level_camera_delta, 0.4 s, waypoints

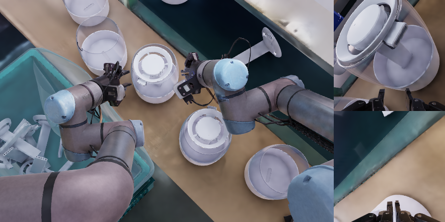R 61 972 448, -32 85 41, 9 46 -88, 6. L -135 976 429, 44 69 57, 9 60 -80, 36. Camera 1066, 0 95 31, 100 0 0

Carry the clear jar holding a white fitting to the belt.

R495503500500500500499 L508503501500500500501
